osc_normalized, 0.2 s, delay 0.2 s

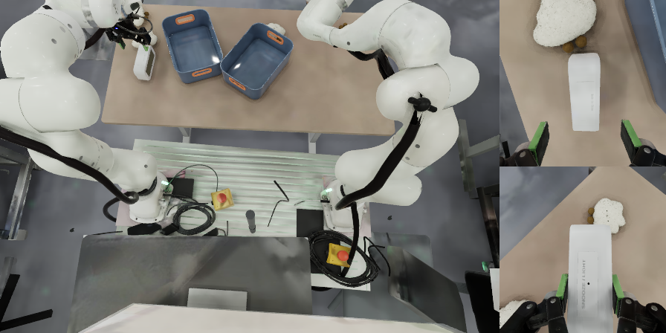R 639 -276 179, 37 -39 -85, -72 -69 0, 47. L 494 454 125, -1 0 -100, -6 -100 0, 82. Camera -209 -16 1050, 26 1 -97, 5 -100 1

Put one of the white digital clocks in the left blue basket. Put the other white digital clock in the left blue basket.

[0.000, 0.000, 0.000, 0.000, 0.000, 0.000, 0.83, -0.004, -0.004, -0.176, -0.004, 0.006, -0.017, -1.00]
